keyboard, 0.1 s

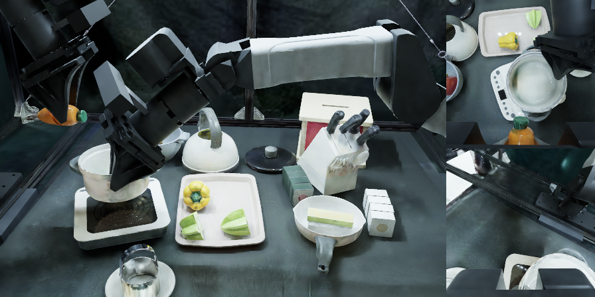R -163 359 565, -78 60 -19, -37 -20 91, 7. L -259 276 651, 45 89 -3, -8 0 -100, 28. Camera 474, 0 47 88, 100 0 0

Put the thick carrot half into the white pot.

R> r1 x7 L> x28
